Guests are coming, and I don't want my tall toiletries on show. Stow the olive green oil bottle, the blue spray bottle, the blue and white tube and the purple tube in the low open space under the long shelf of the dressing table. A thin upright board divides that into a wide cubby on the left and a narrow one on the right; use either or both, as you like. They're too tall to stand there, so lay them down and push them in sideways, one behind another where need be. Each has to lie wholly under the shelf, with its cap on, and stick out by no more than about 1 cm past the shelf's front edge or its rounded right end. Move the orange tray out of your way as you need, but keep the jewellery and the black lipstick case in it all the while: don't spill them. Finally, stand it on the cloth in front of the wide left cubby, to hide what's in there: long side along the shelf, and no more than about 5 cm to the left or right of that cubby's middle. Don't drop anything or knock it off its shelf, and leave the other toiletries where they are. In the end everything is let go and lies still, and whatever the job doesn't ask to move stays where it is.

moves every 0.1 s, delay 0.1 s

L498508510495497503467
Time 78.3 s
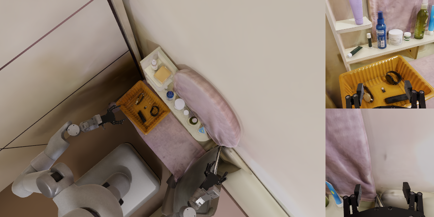C584 R570812210563526573576502435071e478841119 L446844278589525539539501408071e336819194

L497516519490494506467
L495525534485491509479
L494534544480488512495
L494534550479487513500
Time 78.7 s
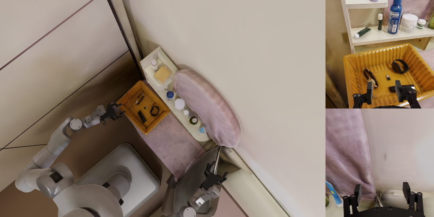C584 R570812210563526573576502435071e478841119 L444855287580543541550488414039e339822201

L496533549478487512500
L497524539484490509500
L500515530489493506500
L500508515494497503500
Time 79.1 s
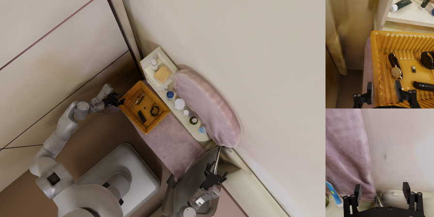C584 R570812210563526573576502435071e478841119 L441868304565567537566475429039e349829217

L502499506
hold
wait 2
L507507504
L513514507
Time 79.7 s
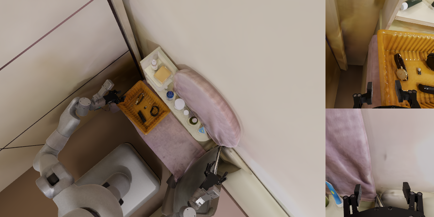C584 R570812210563526573576502435071e478841119 L441870307563569536568474431039e353830221

L516518509
L517520510
L516519509
L516518508
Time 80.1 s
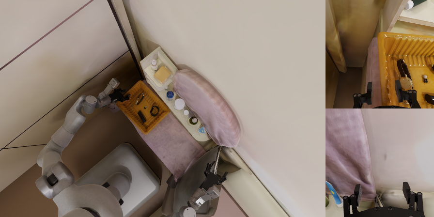C584 R570812210563526573576502435071e478841119 L447877311563569536568474431039e357831224

L510510504500499500461
L503502501500499500461
L500500500500500500475e497498503
L500500500500500500490e497497503
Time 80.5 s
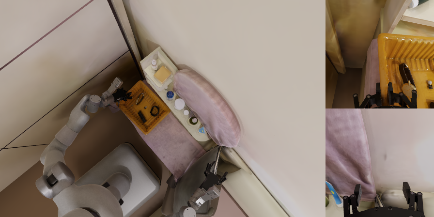C584 R570812210563526573576502435071e478841119 L451881312563569536568474431011e361832226

L500500500500500500490
L500500500500500500490
hold
hold
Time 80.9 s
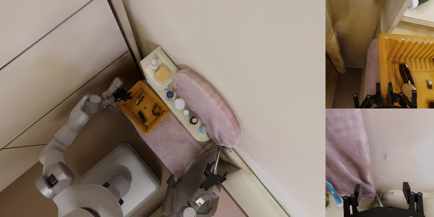C584 R570812210563526573576502435071e478841119 L451881312563569536568474431011e360832227

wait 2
L504497496498503498490
L507495491495506496490
L515494483495507496490
L522494476497505496490
L529495468498503497490
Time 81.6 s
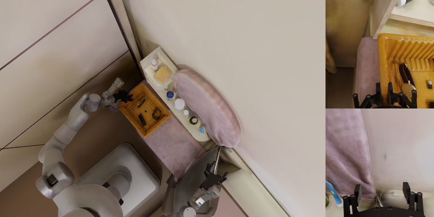C584 R570812210563526573576502435071e478841119 L454880307568568528562468428011e360831228

L530498465
L531499463
L531499464
L531499464
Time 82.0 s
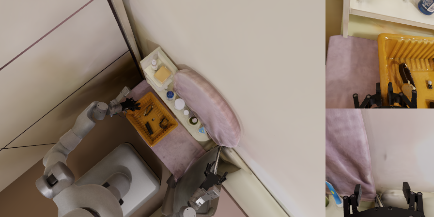C584 R570812210563526573576502435071e478841119 L466879294569567526561466428011e364835221

L531498464
L531497464e513507486
L532497464e513506487
L533497464
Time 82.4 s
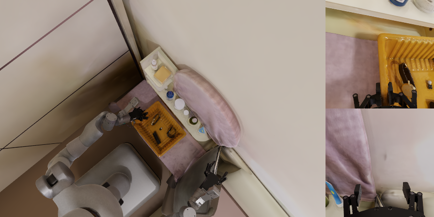C584 R570812210563526573576502435071e478841119 L477880280569568526561466428011e370839214

L533496464
L532496464
L532496465
L529497468501501500490
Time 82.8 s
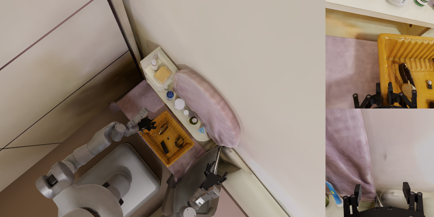C584 R570812210563526573576502435071e478841119 L490880266569568526561466428011e377842207

L526498472502501501490
L520502480504501502490e510501502
L516504485506500503490e507500507
L508502493504501503524
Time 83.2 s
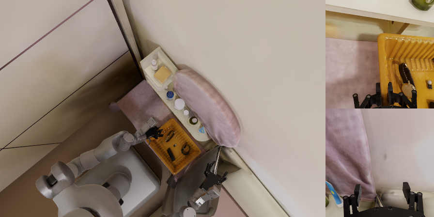C584 R570812210563526573576502435071e478841119 L499881256567568529561471427011e383843204

L504501496501501501524
L501500501500500500519
hold
hold
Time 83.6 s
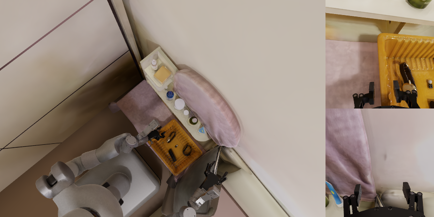C584 R570812210563526573576502435071e478841119 L500881255566569530561474426033e383843205

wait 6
L492485497
L484471495
L479459510505501497522
L477454524509503494522e470494522
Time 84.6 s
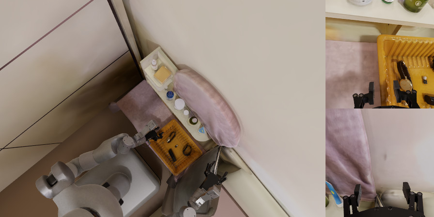C584 R570812210563526573576502435071e478841119 L496873255567568530561474425037e380842205

L477456540513504493514e463489536
L480459547515504492500
L481462550515504492500
L481462550515504493500
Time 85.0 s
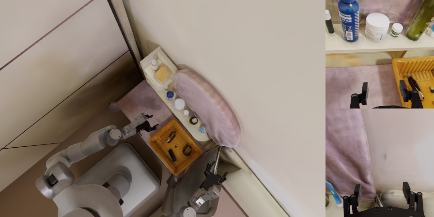C584 R570812210563526573576502435071e478841119 L488855270576554536553481417054e368838217

L482463552514503494500
L484463552513503494500
L485464553512503494500
L486463554512503494500
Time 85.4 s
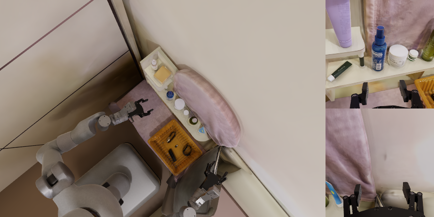C584 R570812210563526573576502435071e478841119 L482839291583538540546492412054e358830229

L488469546510502495500
L491474538508501496500
L495487520504500499500
L498496507
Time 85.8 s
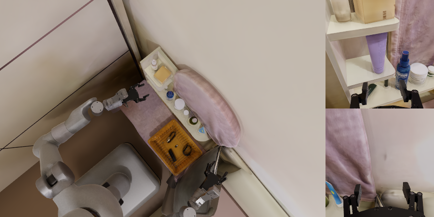C584 R570812210563526573576502435071e478841119 L478827307587527541543499410054e356824236

hold
hold
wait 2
L512500505
L523501510
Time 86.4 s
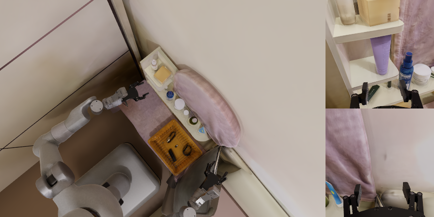C584 R570812210563526573576502435071e478841119 L479827308587527542544500410055e357824238

L531501515
L535501516500501499500
L534500515
L531499513
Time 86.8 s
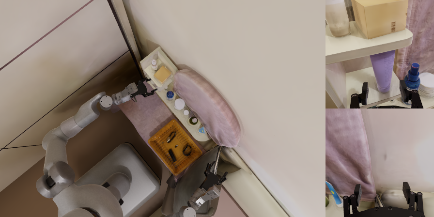C584 R570812210563526573576502435071e478841119 L490828315587527542543501410055e368825244

L518499506500500499460
L506499501500500499460
L501501500500500500460
L500502500500500500466
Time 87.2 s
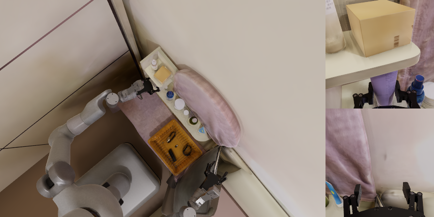C584 R570812210563526573576502435071e478841119 L497827317587526542543501410035e374825246

L500502500499500500466
L500502500499500500466
L491500495
L482499491
L472499488
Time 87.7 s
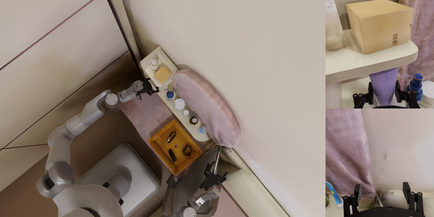C584 R570812210563526573576502435071e478841119 L495827316587526541543500410035e372825245

L466499486
L468500486
L472500487
L484499493
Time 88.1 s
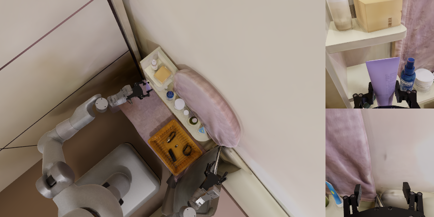C584 R570812210563526573576502435071e478841119 L482827310587526541543500410035e361824240

L494499498
L499497500
L500497500
L500497500
L500497500
L500498500
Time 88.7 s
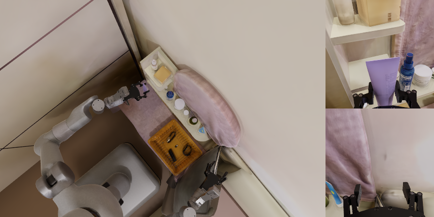C584 R570812210563526573576502435071e478841119 L480827309587527542543500410035e357824238

hold
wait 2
L503507494494497500490
L506515489488494499490
L511525480480489498490
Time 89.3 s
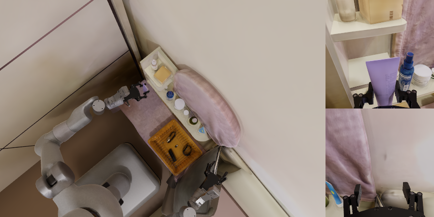C584 R570812210563526573576502435071e478841119 L480829308586529543546495411035e359826236

L513532474474485497490
L517533469472485496490
L517534470471485496490
L517533470470484496490
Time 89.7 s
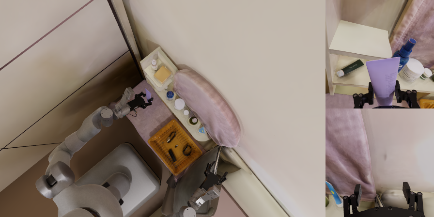C584 R570812210563526573576502435071e478841119 L484843298577544547563463432035e373837222

L517533471470483496490
L518533473471484496490
Re500500500 L511519484483491497490e518501487
Re500500500 L505504495495498498490e492500509
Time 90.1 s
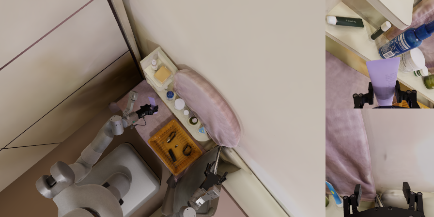C584 R570812210563526573576502435071e478841119 L490856288569558543572439468035e393843205

L504517491488494500490
Re500500500 L506517488488494500490e509500495
Re500500500 L507505492496498499490e497500506
L506515492488493500490
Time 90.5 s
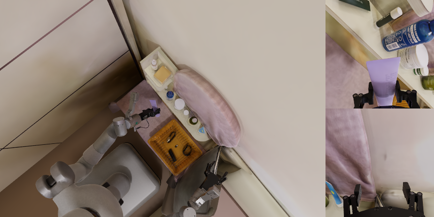C584 R570812210563526573576502435071e478841119 L492861285567562540573434481035e394843205

Re500500500 L506516490487494500490e508500500
L512519486483491498490e512499499
Re500500500 L505515493489493499490e505499503
L511520490483492498490
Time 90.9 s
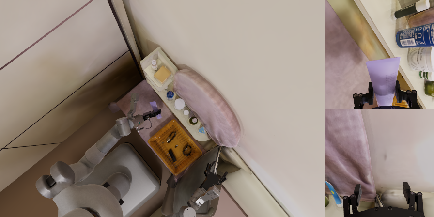C584 R570812210563526573576502435071e478841119 L494867281563569535573432503035e397843206

Re500500500 L506515495487493499490e507499506
L511518492483491498490e511498507
L510525494478488499490
L513528493476487498490
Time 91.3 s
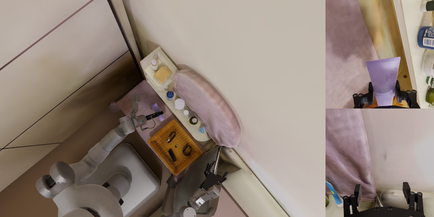C584 R570812210563526573576502435071e478841119 L497876278561575526569434530034e400842207

L515521494484491498490e510497511
L514518493490495499490e500498515
L512517494497499501490
L514515492
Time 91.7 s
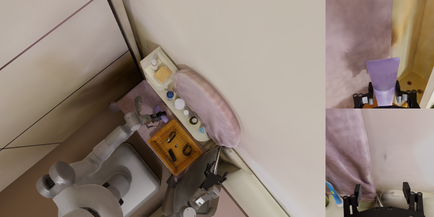C584 R570812210563526573576502435071e478841119 L502884276560578517562441551034e405841210

L510508494500501500514e498499507
L505502496500501500511e496500507
L500500500501501501509
hold
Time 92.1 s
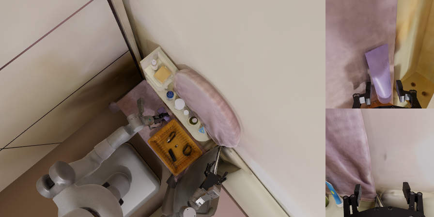C584 R570812210563526573576502435071e478841119 L505887274560578516562441551043e405841212

hold
hold
hold
L490487497
L479474494501501500500
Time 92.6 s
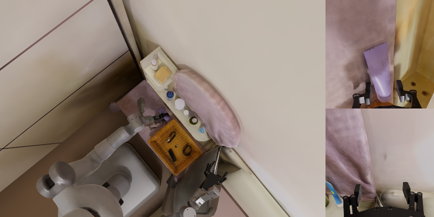C584 R570812210563526573576502435071e478841119 L504886274560578516563441551044e404841213

L479478497512508501496e464504510
L483489498521515504500e456502519
L486500497525519506500
L491502497526519505500
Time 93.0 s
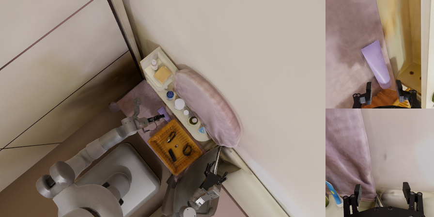C584 R570812210563526573576502435071e478841119 L497879273560576523571435528041e392841216

L491504497526519506500
L492504496525520506500
L492504497525520505500
L491504497525519505500
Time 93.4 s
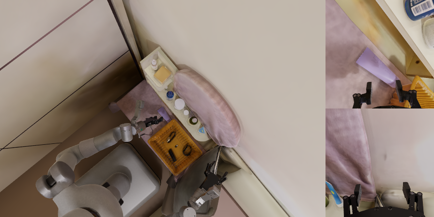C584 R570812210563526573576502435071e478841119 L495879273563569535577439481041e380839221

L491505496525519506500
L492505496525519506500
L495509495525519506500
L498512494525519506500
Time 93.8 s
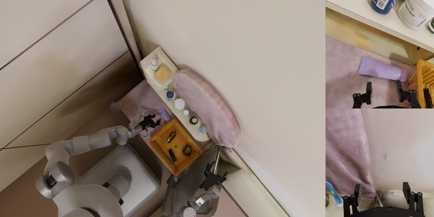C584 R570812210563526573576502435071e478841119 L492880273569559541570460440041e370835229

L501516493524519506500
L503517494524518505500
L502515495519514504500
L501513495513510504500
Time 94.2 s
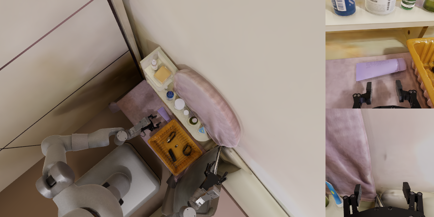C584 R570812210563526573576502435071e478841119 L493885270576549542552492415041e367831235

L501506498507505502500
L500502500
hold
hold
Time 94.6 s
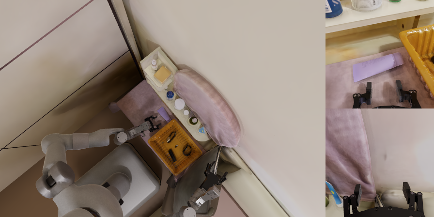C584 R570812210563526573576502435071e478841119 L493887269578547541546501411041e368830236

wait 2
L509506505
L517511510499500500500
L524507514
L526502518
L527500518
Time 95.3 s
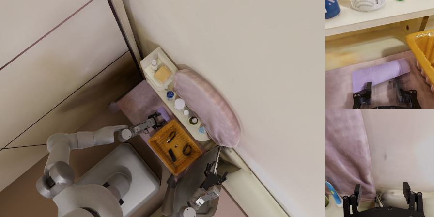C584 R570812210563526573576502435071e478841119 L500890274578548541546501411041e375832237

L527500517
L528500516
L528501516
L528501516
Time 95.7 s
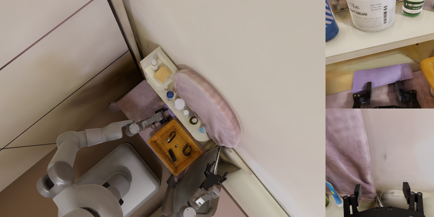C584 R570812210563526573576502435071e478841119 L511890282578547541546500411041e386832239

L527502516
L522502512e528499497
L519499509e523499496
L514500507
